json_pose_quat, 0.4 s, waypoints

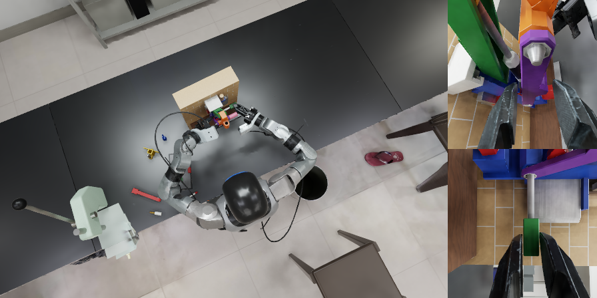R 378 -137 156, 84 55 -1, 1 1 100, 14. L 338 -25 202, 36 -84 -40, -82 -8 -57, 30. Camera 17 69 1189, 20 -8 -98, -41 -91 -1
{"right": {"position": [0.378, -0.137, 0.156], "rotation": [0.334, 0.338, 0.626, 0.618], "gripper": 0.014}, "left": {"position": [0.338, -0.025, 0.202], "rotation": [0.131, 0.507, -0.667, 0.531], "gripper": 0.030}}

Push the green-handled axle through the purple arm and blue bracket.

{"right": {"position": [0.377, -0.125, 0.156], "rotation": [0.331, 0.333, 0.629, 0.620], "gripper": 0.007}, "left": {"rotation": [0.131, 0.506, -0.667, 0.531]}}
